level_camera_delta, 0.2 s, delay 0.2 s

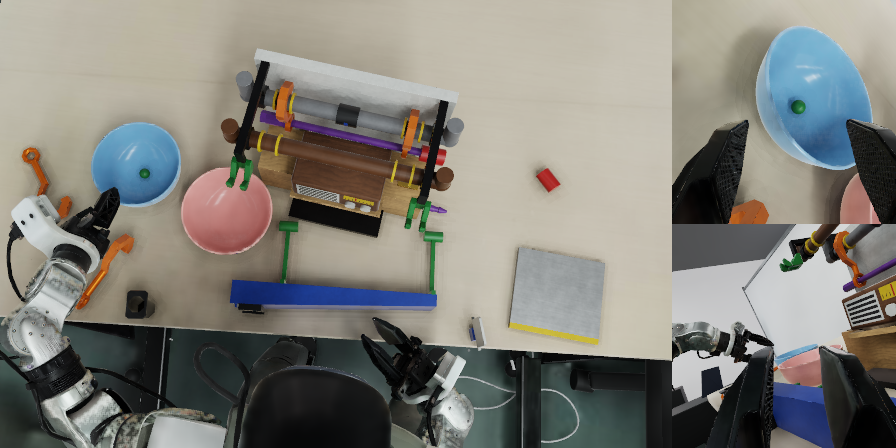R 48 843 75, -64 -46 61, 52 33 79, 25. L -333 854 259, 5 53 85, 75 -58 31, 56. Camera 940, 0 97 26, 100 0 0

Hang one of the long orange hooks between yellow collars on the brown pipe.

R486517500500502498499 L455517492484495526501
